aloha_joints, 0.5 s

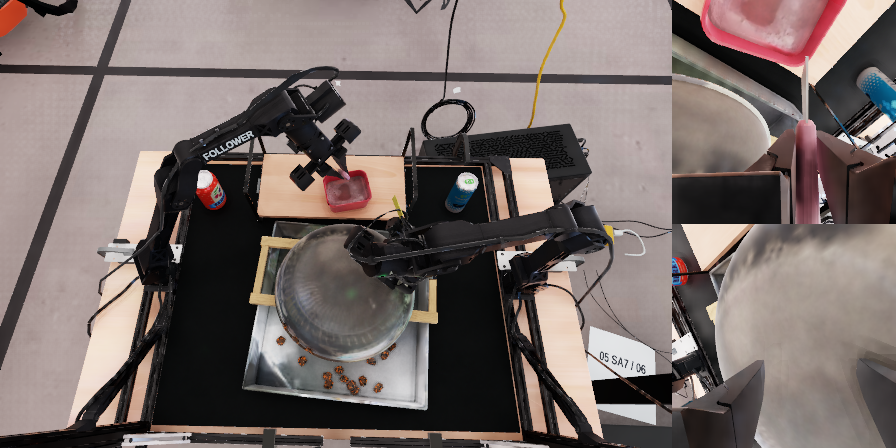R joints 11 94 85 -53 20 121, -17 -55 206, 26 51 -82, -35 -74 -57, 50. L joints 29 123 130 -72 21 -104, 187 -4 228, -11 -52 -85, 64 -69 34, 9. Camera -294 -9 1026, 40 2 -91, 3 -100 -1
[0.513, 2.144, 2.261, -1.255, 0.359, -1.813, 0.12, 0.186, 1.641, 1.485, -0.920, 0.357, 2.120, 0.62]

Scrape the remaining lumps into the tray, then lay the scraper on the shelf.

[0.263, 1.918, 1.970, -1.188, 0.252, -1.493, 0.00, 0.182, 1.652, 1.490, -0.929, 0.349, 2.118, 0.63]
